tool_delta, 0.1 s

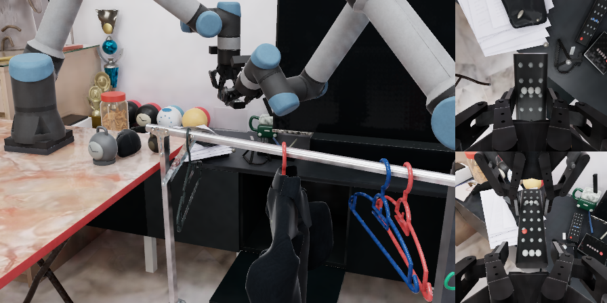R 31 390 1680, -26 61 75, 94 0 33, 57. L 3 389 1767, -1 100 0, 95 1 33, 39. Camera 1213, 0 32 95, 100 0 0

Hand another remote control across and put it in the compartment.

R500502505500500500501 L500500500500500500461
